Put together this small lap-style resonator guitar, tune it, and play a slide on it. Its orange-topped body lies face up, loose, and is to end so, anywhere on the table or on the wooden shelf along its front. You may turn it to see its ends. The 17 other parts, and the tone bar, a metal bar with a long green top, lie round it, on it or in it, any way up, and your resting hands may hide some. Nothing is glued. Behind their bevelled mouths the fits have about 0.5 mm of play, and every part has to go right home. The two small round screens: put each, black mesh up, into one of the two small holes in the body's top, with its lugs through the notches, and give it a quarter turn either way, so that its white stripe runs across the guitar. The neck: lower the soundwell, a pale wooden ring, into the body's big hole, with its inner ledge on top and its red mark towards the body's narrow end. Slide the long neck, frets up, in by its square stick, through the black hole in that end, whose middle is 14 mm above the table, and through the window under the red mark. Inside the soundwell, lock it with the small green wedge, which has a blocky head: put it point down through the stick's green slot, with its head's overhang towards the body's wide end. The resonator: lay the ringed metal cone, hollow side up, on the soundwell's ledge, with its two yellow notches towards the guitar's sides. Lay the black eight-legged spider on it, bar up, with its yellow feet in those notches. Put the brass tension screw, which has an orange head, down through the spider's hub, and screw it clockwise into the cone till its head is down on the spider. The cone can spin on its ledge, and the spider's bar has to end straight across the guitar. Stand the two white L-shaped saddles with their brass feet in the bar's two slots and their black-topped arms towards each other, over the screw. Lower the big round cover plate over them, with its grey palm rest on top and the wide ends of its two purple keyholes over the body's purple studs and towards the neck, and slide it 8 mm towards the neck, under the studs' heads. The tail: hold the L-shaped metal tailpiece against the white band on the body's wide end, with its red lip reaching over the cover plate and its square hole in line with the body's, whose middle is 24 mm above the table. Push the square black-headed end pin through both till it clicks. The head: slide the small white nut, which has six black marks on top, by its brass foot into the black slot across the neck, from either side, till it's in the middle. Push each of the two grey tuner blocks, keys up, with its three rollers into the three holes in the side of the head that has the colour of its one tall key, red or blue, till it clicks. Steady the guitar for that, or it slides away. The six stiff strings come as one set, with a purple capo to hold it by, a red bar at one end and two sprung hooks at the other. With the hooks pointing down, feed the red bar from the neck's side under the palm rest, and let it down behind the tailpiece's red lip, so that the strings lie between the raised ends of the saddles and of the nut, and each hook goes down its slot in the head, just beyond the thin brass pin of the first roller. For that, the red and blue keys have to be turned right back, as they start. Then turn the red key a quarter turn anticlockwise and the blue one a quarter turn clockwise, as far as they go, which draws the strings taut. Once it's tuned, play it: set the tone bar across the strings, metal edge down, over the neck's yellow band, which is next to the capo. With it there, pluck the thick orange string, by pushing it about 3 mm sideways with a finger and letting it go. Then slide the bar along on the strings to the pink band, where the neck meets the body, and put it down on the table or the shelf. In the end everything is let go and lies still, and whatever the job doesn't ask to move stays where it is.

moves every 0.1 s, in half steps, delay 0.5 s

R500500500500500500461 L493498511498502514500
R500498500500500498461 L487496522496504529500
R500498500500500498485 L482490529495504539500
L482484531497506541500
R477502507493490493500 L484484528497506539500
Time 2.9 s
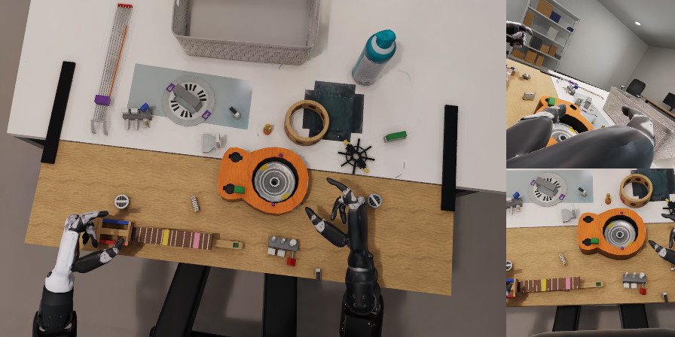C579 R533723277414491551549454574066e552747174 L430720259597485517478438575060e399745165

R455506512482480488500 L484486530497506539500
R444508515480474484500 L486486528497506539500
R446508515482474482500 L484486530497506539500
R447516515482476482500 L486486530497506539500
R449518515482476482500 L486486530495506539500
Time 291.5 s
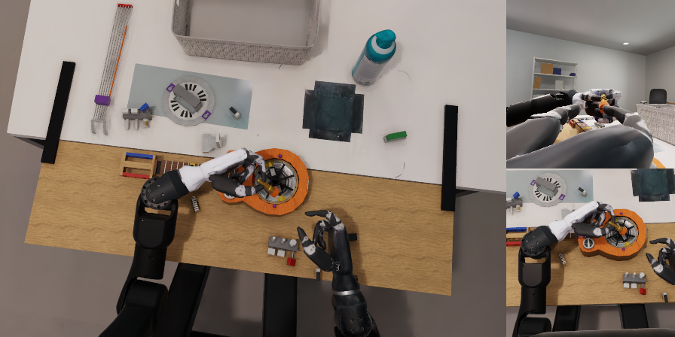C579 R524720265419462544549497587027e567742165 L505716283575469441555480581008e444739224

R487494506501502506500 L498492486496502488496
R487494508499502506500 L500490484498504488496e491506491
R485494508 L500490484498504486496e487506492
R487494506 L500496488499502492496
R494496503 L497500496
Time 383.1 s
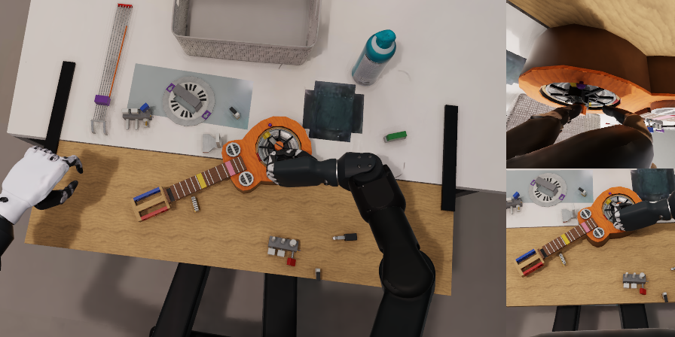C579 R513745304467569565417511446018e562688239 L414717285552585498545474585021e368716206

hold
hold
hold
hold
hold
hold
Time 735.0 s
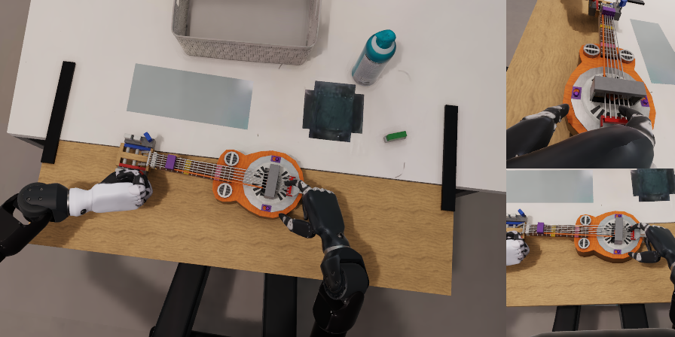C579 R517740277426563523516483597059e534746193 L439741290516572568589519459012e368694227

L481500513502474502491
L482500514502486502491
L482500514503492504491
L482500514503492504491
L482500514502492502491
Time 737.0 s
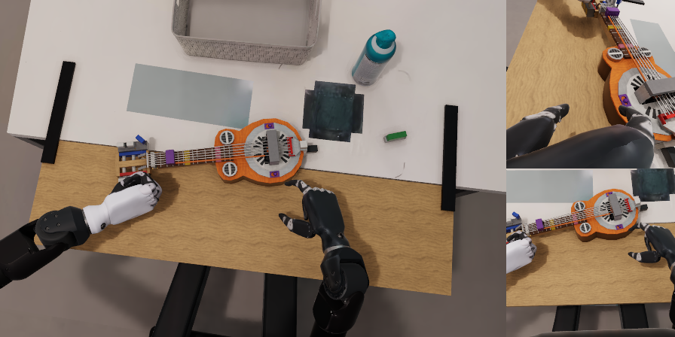C579 R517740277426563523516483597059e534746193 L441741289496572569598517487012e367698223

L498502500500498500513
L505500493
L507498493
L507498493
L505498495
L503492494
L503486492
L502472488
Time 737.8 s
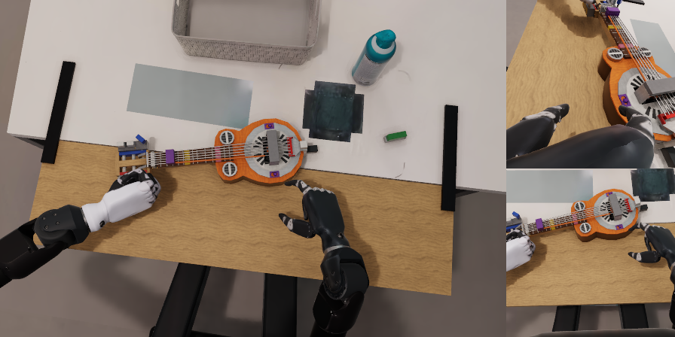C579 R517740277426563523516483597059e534746193 L440741290494572569598518490022e366698223

L502462486
L487452465
L471448447
L475466461e470456472
L486490484e487476490
hold
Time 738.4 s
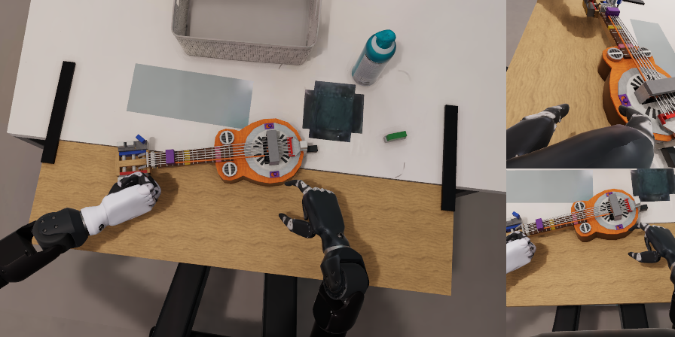C579 R517740277426563523516483597060e534746193 L441738288495572569598518489022e365696222

hold
hold
hold
hold
hold
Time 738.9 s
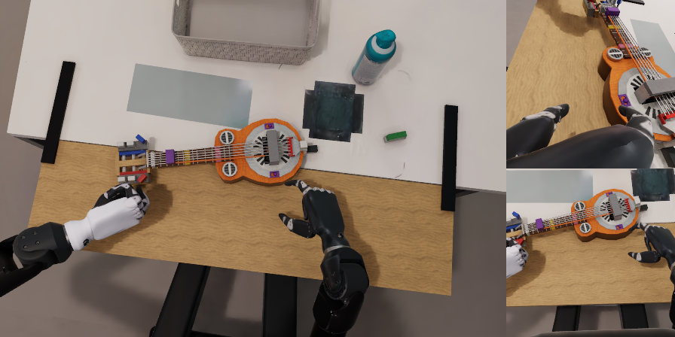C579 R517740277426563523516483597060e534746193 L437731281494572570598518489022e360689217

L488526500513506506517
L477548497526510511517
L479552491513506508510
L482552488509506507500
L485542494517508508500
L481544496515506508500
L487540492509504507500
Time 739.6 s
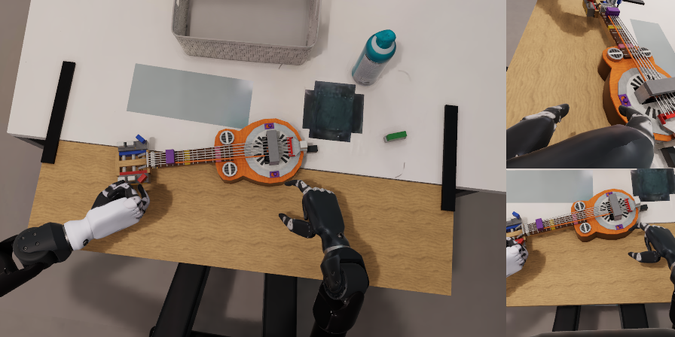C579 R517740277426563523516483597060e534746193 L436731282495565576597521488033e360689217

L490532497506504503500
L494526499506504503500
L492524501504502503500e504530485
L496520501504502503500e506532483
L494520501
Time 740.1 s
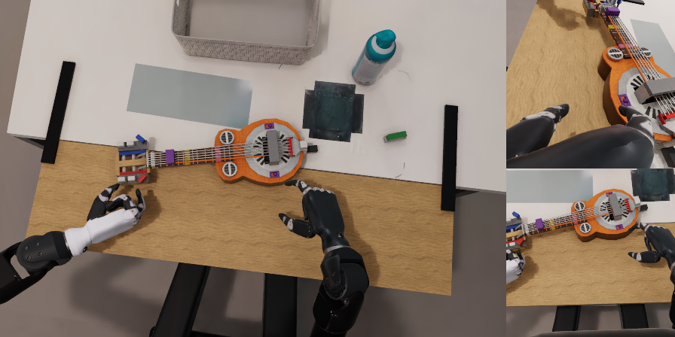C579 R517740277426563523516483597060e534746193 L431741281495554584594530487037e360695213

L494522499503502504500
L494520501504504503500
L498512500
L500508498e503514492
L502504498e501512492
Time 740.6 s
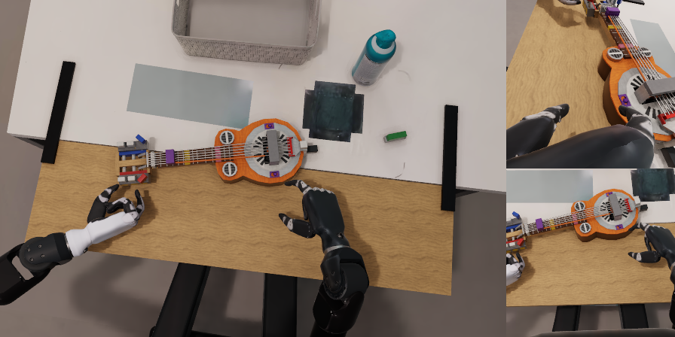C579 R517740277426563523516483597060e534746193 L430746282496549587593533486037e361700211

L500504498
L499504496
L500504498
L500504498
hold
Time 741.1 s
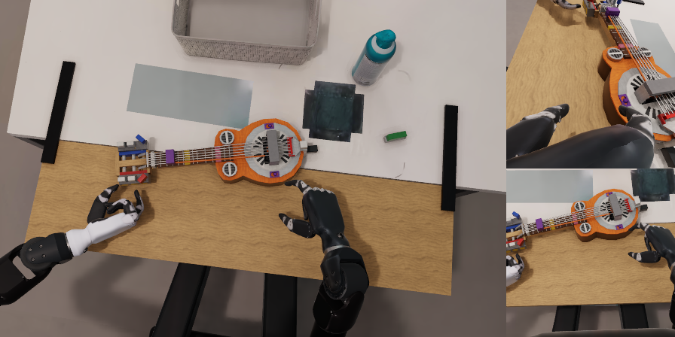C579 R517740277426563523516483597060e534746193 L429748282496546588593534486037e362702210

hold
hold
hold
R487502506505490491500
R472506514512482480500
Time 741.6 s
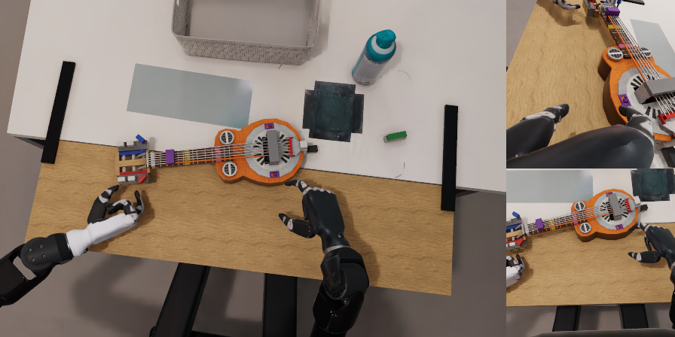C579 R517740277426563523516483597060e534746193 L429748282496547588593534485037e362703209

R462506519513478474500
R464508521512480472500
R464506521511480472500
R462506521511480472500
R462504521512480472500
R462504521512480472500e520486528
R478502513508488483500e519490520
R483504512506488485500
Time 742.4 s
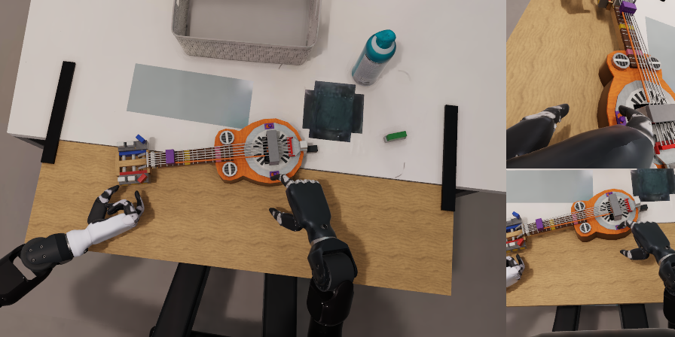C579 R509741281434573519498474597060e535745196 L429748282497547588593534485037e362703209

R486506514508488483500
R479508513508488483500
R487502508505492489500
R493506505503494494500
R495510505503496496500
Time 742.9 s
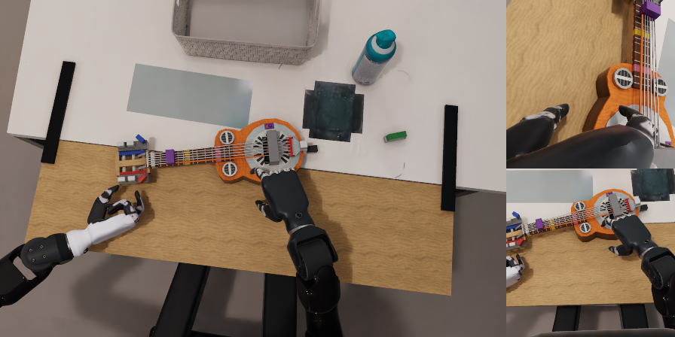C579 R501743285447583517479468592060e538743201 L429748282497547588593534485037e362703209

R495516505501496494500
R494516503501496494500
R494514503501496494500
R496510503e517496504
R498506500e517496504
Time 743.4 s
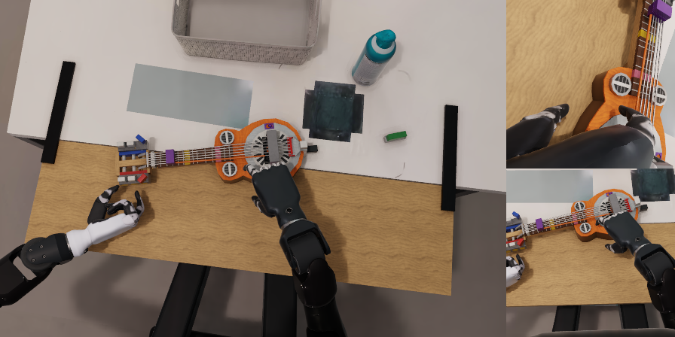C579 R498744287453587517470466589060e539741203 L429748282497547588593535485037e362703209

hold
hold
hold
hold
R502504502
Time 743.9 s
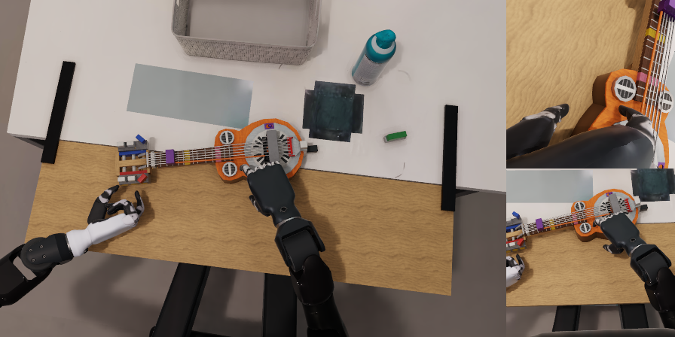C579 R496747288456588517466467588060e539741204 L429748282497547588593535485037e362703209

R504510501
R504514501
R502514500
R503524492496500497500
R506532485493500495500
R510538481489500495500
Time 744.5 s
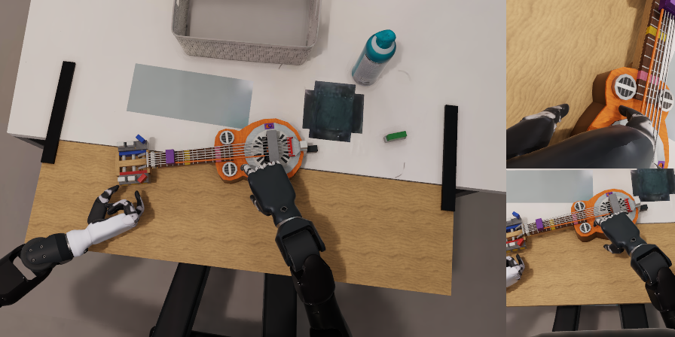C579 R497748288457588517466466588060e541741204 L429748282497547588593535485037e362703209

R511546476485500494500e515502490
R513552474483500492500e517502490
R515552476485500490500
R517556474483500490500
R516562472479500491500
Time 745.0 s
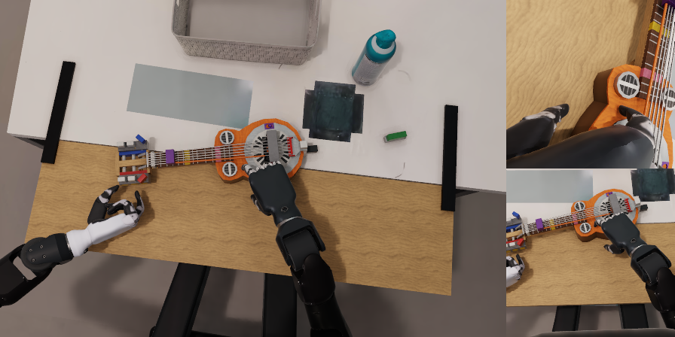C579 R497749288457588518467466588060e541741203 L429748282497547588593535485037e362703209

R516566470477500491500
R518570467477500491500
R520576465474502489500
R519580463474502489500
R519578463474502489500
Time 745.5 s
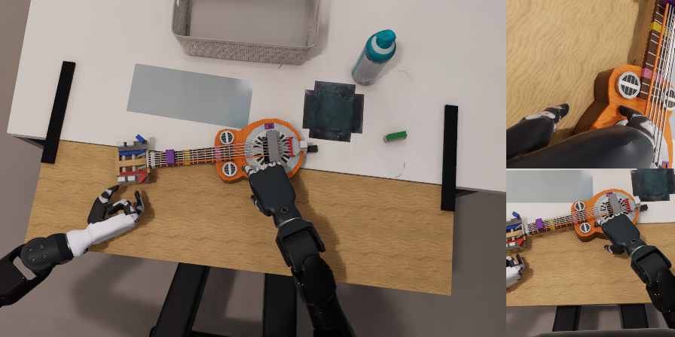C579 R497749288457588518467466588060e543741203 L429748282497547588593535485037e362703209

R519578463474502489500
R519578463474500489500
R519578463474500489500
R520578465474502489500
R519578463474502489500
R519578463474502489500
R519578463474502489500
R521584463472502488500
R523588461470502488500
R525592458470502486500
R525594458470502486500
R525592458470502486500
R525592458470502486500
R525592458470502486500
R525592458470502486500
R525592458470502486500
R525592458470502486500
R525592458470502486500
R525592458470502486500
R525592458470502486500 L497500508
R525592458470502486500 L494500517
R525592458470502486500 L495498521
R525592458470502486500 L497496521
R525592458470502486500 L500496516e508516497
R525592458470502486500 L500496514e507520495
R525592458470502486500 L501496510
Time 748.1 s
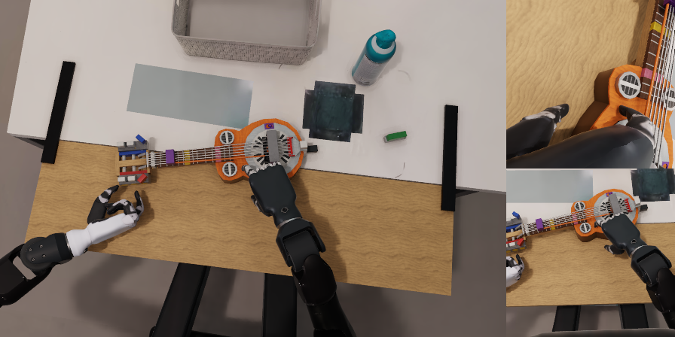C579 R497749288457588518466466588060e543741203 L428749282496547588592535485037e362703209

R525592458470502486500 L499500506
R525592458470502486500 L499500508
R525592458470502486500 L499500508
R525592458470502486500 L499500508
R525592458470502488500 L499500510
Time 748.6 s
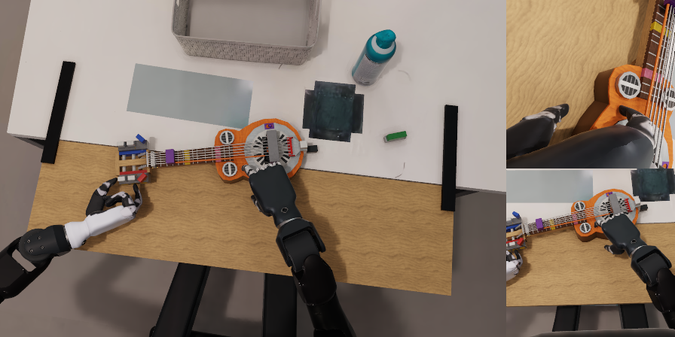C579 R497749288457588518466466588060e543741203 L428748286497547588593535485037e363705210

R525592458470502488500 L499498508e506512497
R525592458470502486500 L499498508e503512496
R525592458470502486500 L497498506
R525592458470502486500 L497498506
R525592458470502486500 L499498506
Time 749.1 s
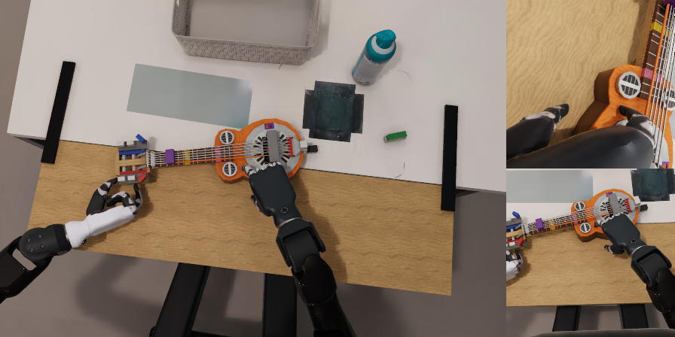C579 R497749288457588518466466588060e543741203 L428749286498547588593534484037e363706210

R525592458470502486500 L499498506
R525592458470502486500 L499498506
R525592458470502486500 L499498506
R525592458470502486500 L499498506
R525592458470502486500 L497498506
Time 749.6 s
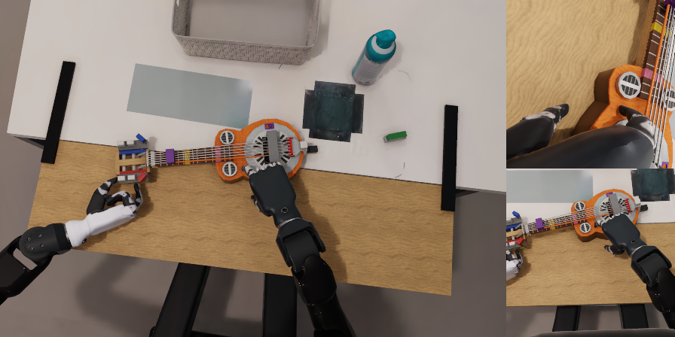C579 R497749288457588518466466588060e543741203 L428749286498548588592534484037e364707209

R525592458470502486500 L497494508
R525592458470502486500 L495490511504496499500
R525592458468502486500 L493486511
R525592458468502488500 L492484513506496499500
R525592458470502488500 L494484513
R525592458470502486500 L494486513
R525592458470502486500 L495488511
R525592458468502488500 L495488511
R525592458470502488500 L495486511
R525592458470502486500 L493488511
R525592458470502486500 L495488511
R525592458470502486500 L495490509
R525592458470502486500 L495490509
R525592458468504486500 L497494504
R525592458468504486500 L497496504
R525592458468502486500 L498496502
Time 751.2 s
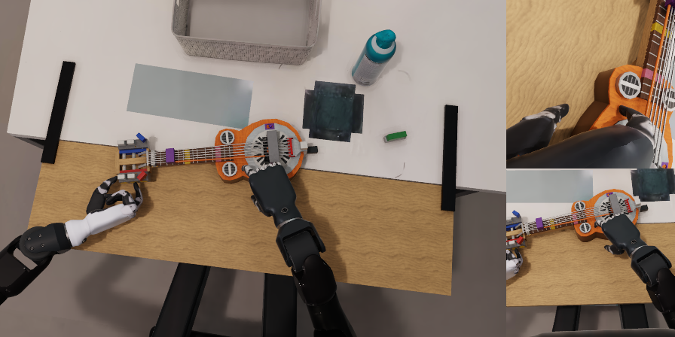C579 R497749288457588518466466588060e543741203 L428749287497547588593535485038e364707210

R525592458470502486500
R527592458468502488500
R527592458468502488500
R525592458470502486500 L499504494
R525592458470502486500 L501508490
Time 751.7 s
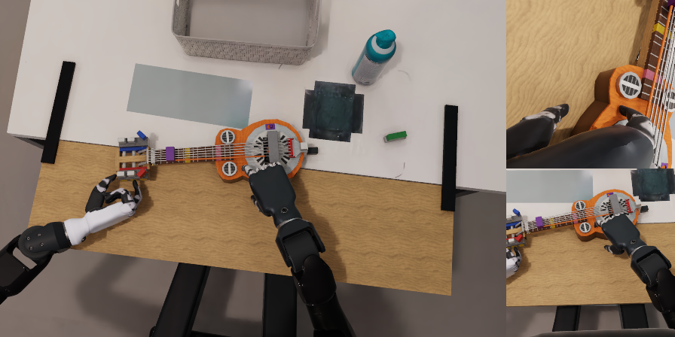C579 R497749288457588518467466588060e543741203 L428748288496546589593534486038e364707210

R520574467474502489500 L501506480
R517558476481502492500 L504506469
R514548480483502494500 L508500451
R510538487487500494500 L512496438494504501500
R510530487487500494500 L513484434492506501500e479482462
R512524484485502494500 L511478442492506501500e480480468
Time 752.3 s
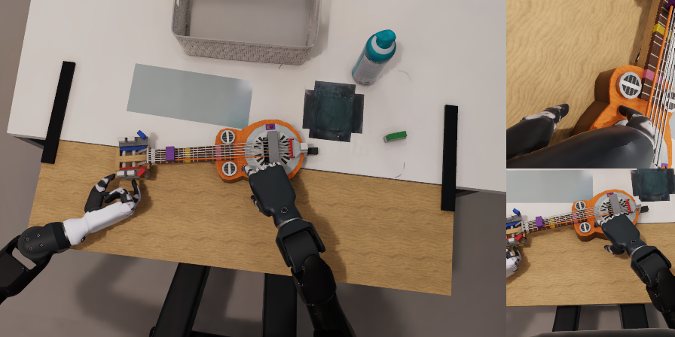C579 R497749288457588518467466588060e543741203 L427747288496545589593534488038e363707209

R510518485487502494500 L510476452492506499500
R510520487489502495500 L509496464492506501500
R507494477492500497500 L510486468492506501500
R504466467492500497500 L510470468492504501500
R503470477 L511478474494504501500
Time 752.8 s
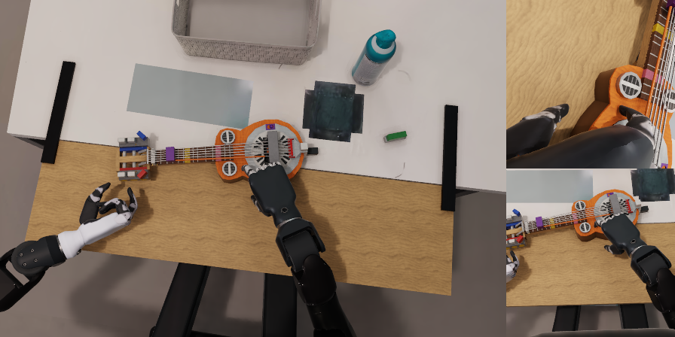C579 R497749288457589517466466588060e543741203 L427740281494542590593535490038e360703204

R499482494 L509502479494506501500
R502500498 L510518483492506501500
R504502497 L510520481492504501500
R504502499 L510522481492504501500
R504502499 L510522481492506501500
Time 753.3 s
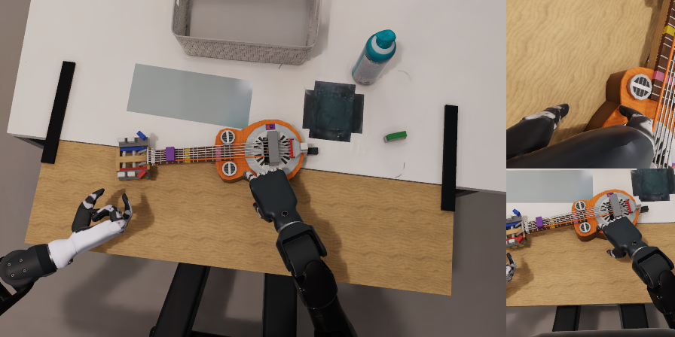C579 R498747283460591512466473590060e543740204 L427731277494543590593534490038e357697201

L508516487494504501500
L505510491
L503504496
L502502498
hold
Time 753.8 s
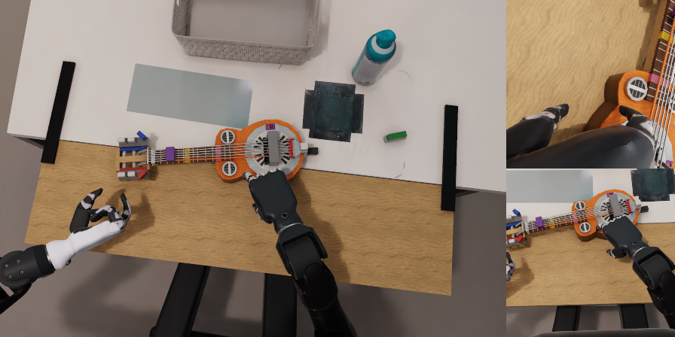C579 R498746283460591513466472590060e543740204 L427730276495543590593535489038e356695201

hold
R509480505496504513500
R515458510489508528500
R529448522490510532500
R534448530492510531500
R545466534490510532500
R551480538490510532500e532482516
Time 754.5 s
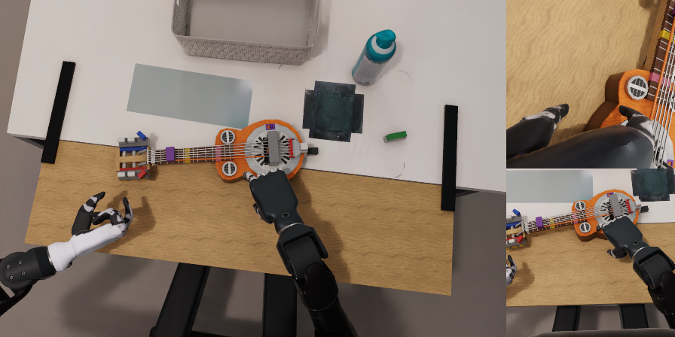C579 R498745283458590511466473590060e543740204 L428731276495545589593535488038e356696201

R556494541490512532500e534484512
R558500541490512530500
R540502527492508517500
R529504522496506515500
R523502521496504517500
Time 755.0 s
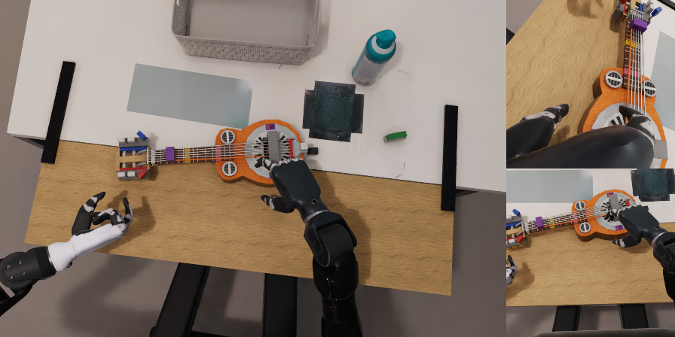C579 R505736287435576506480475595060e545737208 L428731276495545589593535487038e356696201

R527506521496506517500
R522504517498504512500
R514508514497504510500
R506510511499502508500
R501512508499502506500
